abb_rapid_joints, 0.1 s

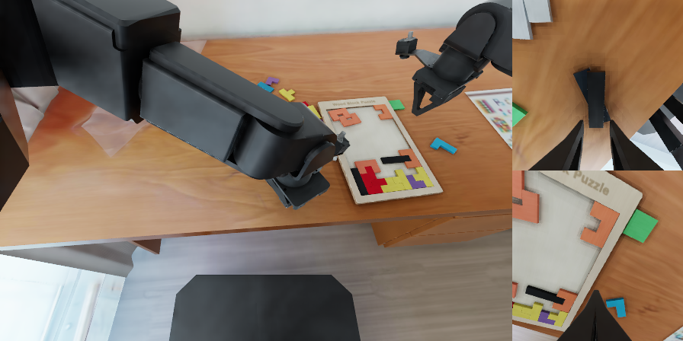R joints -64 54 70 -92 -75 -3 89, 562 -308 64, -1 0 -100, 54 -84 -1, 0. L joints 82 -7 -111 118 95 53 -64, 390 -30 21, -1 0 -100, -85 -53 1, 26. Torso joints 140. Base. Camera 219 25 409, 50 0 -87, 0 -100 0
T_ROB_R: MoveAbsJ [-64.3,53.7,70.4,-92.3,-75.4,-3.2,89.5], vmax, fine, tool0;
T_ROB_R: g_MoveTo 0.0;
T_ROB_L: MoveAbsJ [82.2,-6.8,-110.6,117.6,94.7,53.4,-63.8], vmax, fine, tool0;
T_ROB_L: g_MoveTo 25.9;
Set_torso [140.0];
Set_base [0.0,0.0,0.0];

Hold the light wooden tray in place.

T_ROB_R: MoveAbsJ [-65.9,53.7,73.6,-92.3,-77.2,-3.7,87.3], vmax, fine, tool0;
T_ROB_L: MoveAbsJ [82.4,-6.8,-110.5,117.6,95.2,53.4,-64.5], vmax, fine, tool0;
T_ROB_L: g_MoveTo 28.6;
Set_base [-0.2,-0.2,0.0];
